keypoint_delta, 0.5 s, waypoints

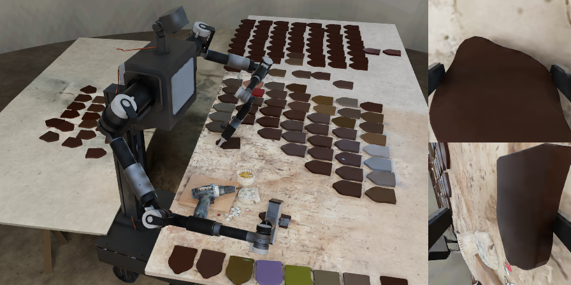R 247 1214 1261, 29 56 78, -19 83 -53, 76. L 45 1251 1848, -44 88 19, 40 0 92, 82. Camera 1267, 0 56 83, 100 0 0

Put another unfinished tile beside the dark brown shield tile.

R495500486501497503500504498 L500494500486500470513500530
